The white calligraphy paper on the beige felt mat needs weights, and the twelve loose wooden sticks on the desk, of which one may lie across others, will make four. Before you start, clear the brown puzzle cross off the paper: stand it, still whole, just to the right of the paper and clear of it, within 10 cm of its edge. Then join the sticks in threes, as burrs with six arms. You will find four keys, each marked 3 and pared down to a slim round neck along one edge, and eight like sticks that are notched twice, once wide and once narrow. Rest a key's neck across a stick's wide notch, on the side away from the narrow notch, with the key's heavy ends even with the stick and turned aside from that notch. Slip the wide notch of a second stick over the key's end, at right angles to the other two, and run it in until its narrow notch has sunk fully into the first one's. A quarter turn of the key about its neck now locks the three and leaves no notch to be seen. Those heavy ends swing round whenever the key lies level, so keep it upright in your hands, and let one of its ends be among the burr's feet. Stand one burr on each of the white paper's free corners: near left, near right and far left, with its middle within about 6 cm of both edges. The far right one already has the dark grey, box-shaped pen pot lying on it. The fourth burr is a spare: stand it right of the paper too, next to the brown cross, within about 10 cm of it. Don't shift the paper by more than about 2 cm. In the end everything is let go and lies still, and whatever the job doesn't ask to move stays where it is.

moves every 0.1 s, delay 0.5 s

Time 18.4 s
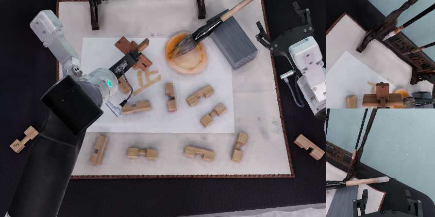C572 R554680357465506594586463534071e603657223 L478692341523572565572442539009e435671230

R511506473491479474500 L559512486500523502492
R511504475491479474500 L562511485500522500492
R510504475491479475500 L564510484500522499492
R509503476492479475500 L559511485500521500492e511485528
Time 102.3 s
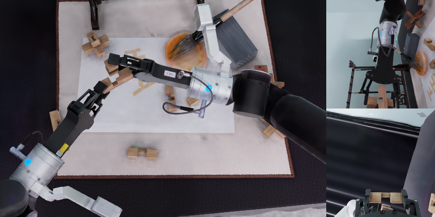C572 R472667327403485519489597521061e589648262 L469669315557500582500600500017e377622230

R501505500499500499490
R500505500498499498490
R500504499495499497490
R500503500492500496490
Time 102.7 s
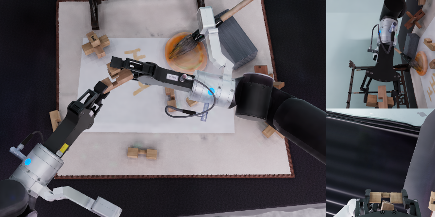C572 R473667325403485519489597521061e590648261 L469669315557500582500600500017e377622230

R501502499491500496490
R502501498491500497490
R503501497490500497490
R503501497490499497490
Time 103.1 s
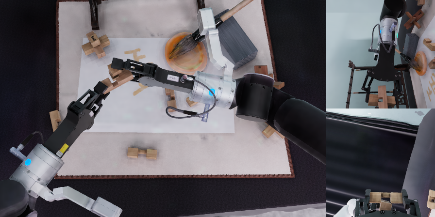C572 R474668325403487519490598518061e591648261 L469669315557500582500600500017e377622230

R503500497496499497490e503505491
R504499497e502507490
R504499497501501498490
R503500496502500496490
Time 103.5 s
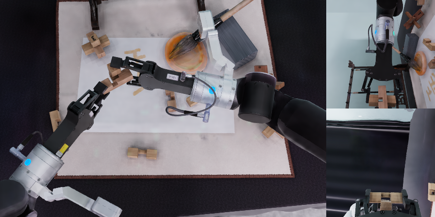C572 R474669325402494521495600503061e593647260 L469669315557500582500600500017e377622230

R504499496
R505499496
R504500498e501505493
Re499506494
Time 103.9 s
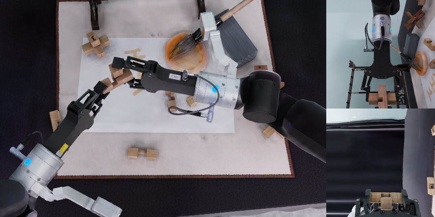C572 R475669324402499520498600498061e595648258 L469669315557500582500600500017e377622230

hold
hold
hold
hold
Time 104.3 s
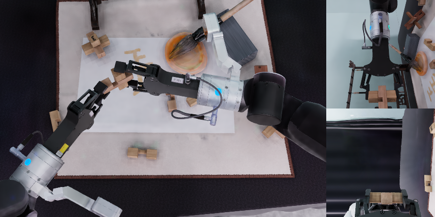C572 R476669322402501520501600500061e597647256 L469668315557500582500600500017e377622230

R500500500500500500514
R500500500500500500511
R500500500500500500509
hold
hold
